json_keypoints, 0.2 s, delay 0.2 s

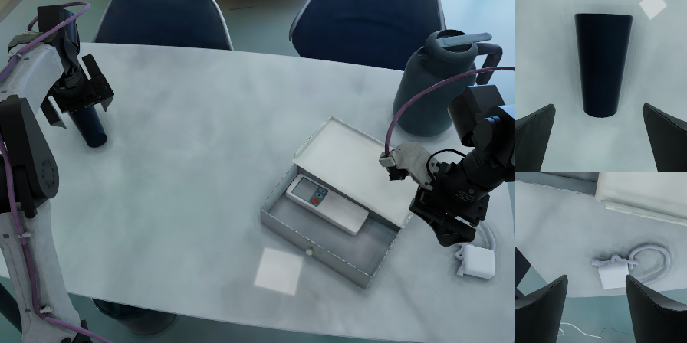R 264 -257 124, 3 22 -98, 92 -39 -6, 58. L 507 450 88, 38 33 -86, 62 -78 -3, 86. Camera -75 15 766, 55 6 -83, 7 -100 -3
{"right": {"points": [260.5, -282.6, 240.7, 228.6, -241.7, 125.8, 299.9, -271.6, 121.4]}, "left": {"points": [462.0, 409.9, 192.2, 540.0, 408.5, 86.7, 474.4, 491.4, 90.2]}}

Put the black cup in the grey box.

{"right": {"points": [248.0, -348.1, 220.7, 209.2, -301.3, 106.8, 300.8, -327.4, 104.7]}, "left": {"points": [473.7, 422.5, 154.8, 550.9, 413.8, 49.2, 489.2, 499.3, 49.7]}}
